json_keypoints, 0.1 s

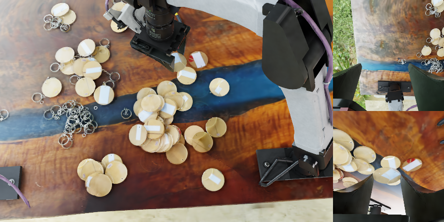R 257 -94 72, 0 0 -100, 85 -53 0, 49. L 278 426 313, 51 2 -86, 1 -100 -2, 87. Camera -104 -51 715, 34 -3 -94, -7 -100 0
{"right": {"points": [256.2, -94.9, 191.9, 227.1, -76.1, 71.9, 285.9, -112.8, 71.9]}, "left": {"points": [216.7, 423.9, 415.4, 279.2, 372.8, 311.7, 277.7, 479.8, 313.3]}}

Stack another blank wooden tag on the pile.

{"right": {"points": [182.3, -109.0, 185.0, 156.3, -99.2, 65.2, 204.8, -124.2, 65.0]}, "left": {"points": [216.6, 423.8, 415.6, 279.1, 372.7, 311.9, 277.6, 479.7, 313.5]}}
